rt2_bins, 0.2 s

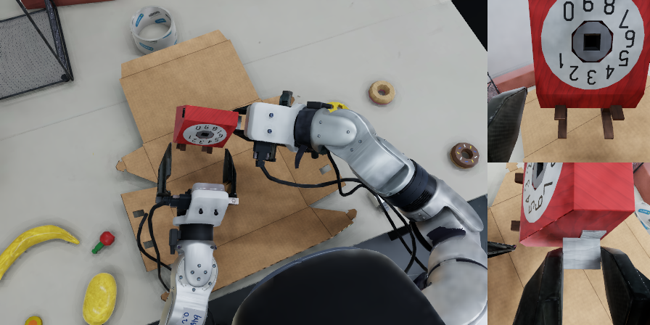R 353 -44 134, 60 68 -43, 80 -44 42, 21. L 329 23 128, 93 -36 11, -31 -89 -33, 81. Camera 94 45 674, 34 -13 -93, -36 -93 0

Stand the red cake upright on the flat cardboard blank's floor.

0 128 128 128 128 128 128 255 134 125 129 128 128 128 0
